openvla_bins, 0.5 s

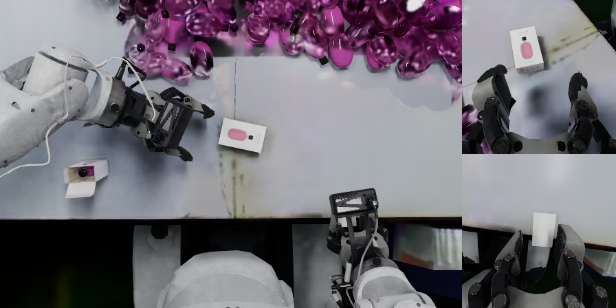R 212 113 846, -6 -50 86, 99 -16 -2, 44. L -57 -36 808, 82 28 50, -40 91 14, 75. Camera 863, -1 12 -99

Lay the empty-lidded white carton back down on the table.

133 141 131 125 128 138 95 88 128 115 144 104 175 159
